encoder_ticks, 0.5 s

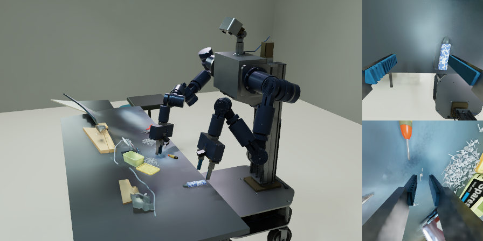R joints 155 -121 21 34 43 -80 116, 472 -8 21, 20 9 -98, 79 58 21, 21. L joints -108 -76 117 -133 -16 129 -37, 392 432 107, 26 3 -96, 2 -100 -2, 92. Camera 952 1677 848, -32 -88 -34, -94 34 0
3812,668,2285,2435,2533,1140,3368,21,816,1185,3375,534,1863,3514,1622,92

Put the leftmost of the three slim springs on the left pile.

3803,672,2282,2443,2527,1141,3368,21,816,1185,3375,534,1863,3514,1622,92
